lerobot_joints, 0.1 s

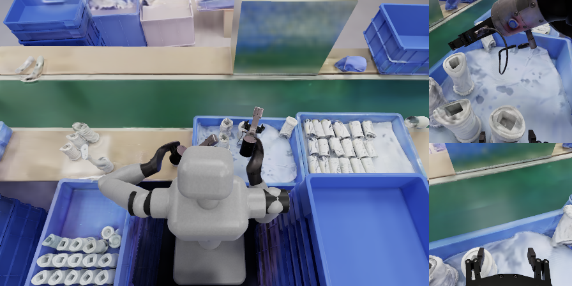R joints 2 5 -12 -128 46 60 -66, 466 -247 184, 80 -29 -53, -34 -94 1, 69. L joints -33 45 61 -125 -49 43 -4, 310 -65 131, 25 -78 -58, -95 -31 1, 70. Camera -199 -11 1237, 47 -2 -88, -2 -100 1
{"right_j1.pos": 2.2, "right_j2.pos": 5.4, "right_j3.pos": -12.2, "right_j4.pos": -128.1, "right_j5.pos": 45.5, "right_j6.pos": 60.1, "right_j7.pos": -66.3, "right_grip.pos": 98, "left_j1.pos": -33.1, "left_j2.pos": 45.1, "left_j3.pos": 61.4, "left_j4.pos": -125.2, "left_j5.pos": -48.9, "left_j6.pos": 42.8, "left_j7.pos": -4.4, "left_grip.pos": 99}

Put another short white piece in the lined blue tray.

{"right_j1.pos": 2.2, "right_j2.pos": 5.4, "right_j3.pos": -12.2, "right_j4.pos": -128.1, "right_j5.pos": 45.5, "right_j6.pos": 60.1, "right_j7.pos": -66.3, "right_grip.pos": 100, "left_j1.pos": -33.7, "left_j2.pos": 50.4, "left_j3.pos": 58.8, "left_j4.pos": -128.1, "left_j5.pos": -50.6, "left_j6.pos": 41.6, "left_j7.pos": -8.5, "left_grip.pos": 100}
